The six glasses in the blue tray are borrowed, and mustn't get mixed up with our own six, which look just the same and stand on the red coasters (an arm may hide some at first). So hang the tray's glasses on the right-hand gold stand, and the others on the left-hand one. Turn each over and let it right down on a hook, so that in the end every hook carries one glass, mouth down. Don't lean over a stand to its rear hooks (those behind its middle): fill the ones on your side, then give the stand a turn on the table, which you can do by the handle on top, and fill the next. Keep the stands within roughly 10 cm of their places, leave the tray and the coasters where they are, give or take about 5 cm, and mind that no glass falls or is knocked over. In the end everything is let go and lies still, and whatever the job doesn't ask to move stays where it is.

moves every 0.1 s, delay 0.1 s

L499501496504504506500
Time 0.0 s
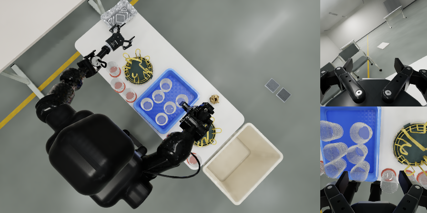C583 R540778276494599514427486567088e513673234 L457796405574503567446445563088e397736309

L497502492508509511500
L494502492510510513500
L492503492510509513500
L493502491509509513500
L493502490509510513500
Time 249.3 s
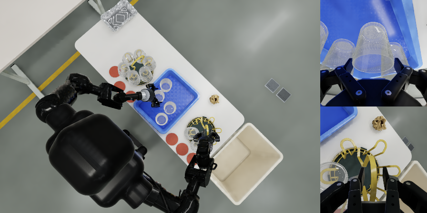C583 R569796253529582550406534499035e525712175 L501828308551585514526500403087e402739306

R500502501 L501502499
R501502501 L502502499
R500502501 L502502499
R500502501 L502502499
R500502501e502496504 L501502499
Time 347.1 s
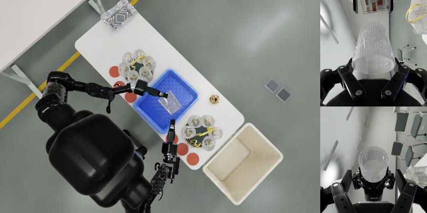C583 R517754267512486598493401487078e475748156 L512751292595497468492401486080e383735306

L498503478
L499502484
L499503484
L499503483
L499502487
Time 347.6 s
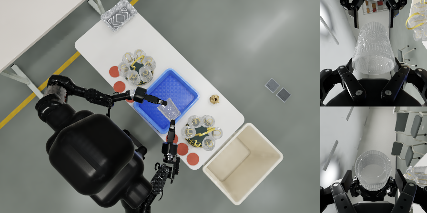C583 R517754267512486598493401487078e475748156 L512752283594497467492401486080e383737303

L499502492
L500502493
L500502492
L499502491
L499502492
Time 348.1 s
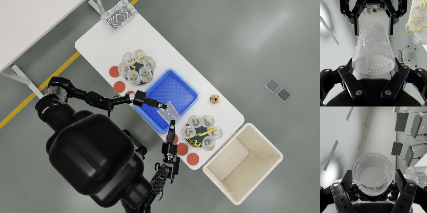C583 R517754267512486598493401487078e475748156 L511752279595497468492401486080e383738301

L499502491
L500501494
L500501497
hold
hold
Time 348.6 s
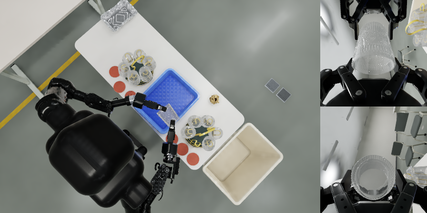C583 R517754267512486598493401487078e475748156 L511753277594497467492401487080e383739300

hold
R500500500500500500477
R500500500500500500477
R500500500500500500486
R500501500500500500486
R499501500500500500486
R499500501
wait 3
L500500500500500500514
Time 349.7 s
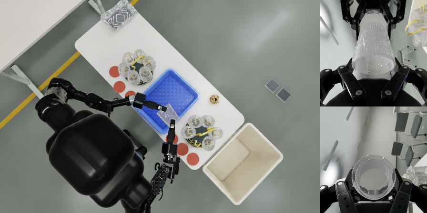C583 R517754267512486598493401487069e475748156 L511753276595497468492401487080e383739300

L500500500500500500508
L500500500500500500506
hold
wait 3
L496500506
L491499511
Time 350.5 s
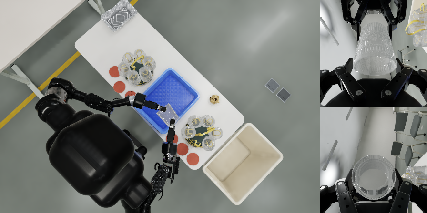C583 R517755267512487598493401487069e475748156 L511753276594497467492401487087e382739300

L488500516
L488500515
L490501513
L494501508
L495501507
